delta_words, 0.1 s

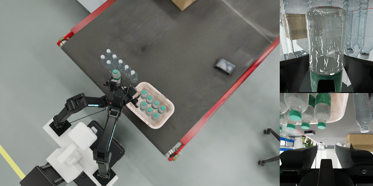R -19 1205 284, 66 51 55, -64 1 77, 44. L -170 1335 435, 18 6 98, -98 -2 18, 57. Camera 1488, 0 97 23, 100 0 0

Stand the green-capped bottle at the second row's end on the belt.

R right 13 down 21 away 2 cw 2 open 1 L left 8 down 28 away 15 ccw 3 close 41
